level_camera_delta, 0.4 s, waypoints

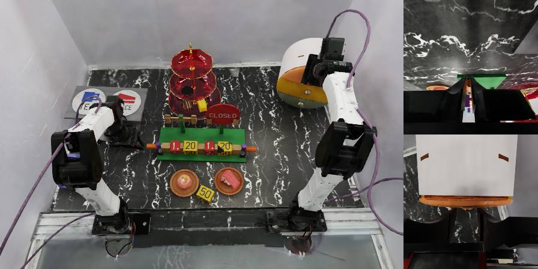R 398 729 655, 23 70 68, 95 -1 -31, 44. L -267 891 475, 9 100 2, 2 -2 100, 5. Camera 940, -2 86 51, 100 2 0

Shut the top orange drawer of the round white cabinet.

R502504505500500500499 L501500500500499500499
